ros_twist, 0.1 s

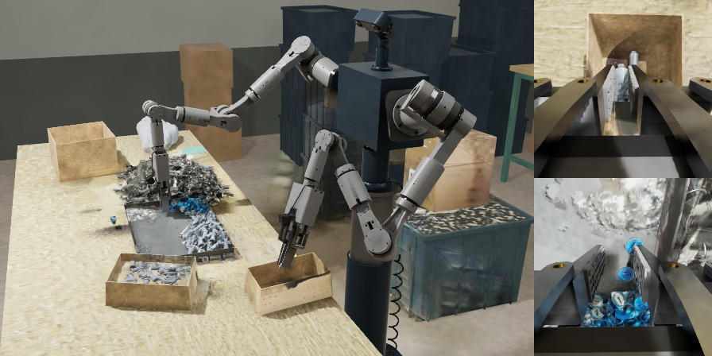R 592 -283 30, -3 1 -100, 0 -100 -1, 28. L 408 354 102, 40 19 -89, 11 -98 -16, 12. Camera 942 1674 845, -32 -88 -34, -94 35 0

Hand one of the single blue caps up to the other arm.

right_twist: {linear: {x: -0.019, y: -0.034, z: -0.012}, angular: {x: 0.00, y: 0.21, z: -0.01}}
right_gripper: {position: 0.028}
left_twist: {linear: {x: 0.000, y: 0.000, z: 0.000}, angular: {x: 0.00, y: 0.00, z: 0.00}}
left_gripper: {position: 0.005}
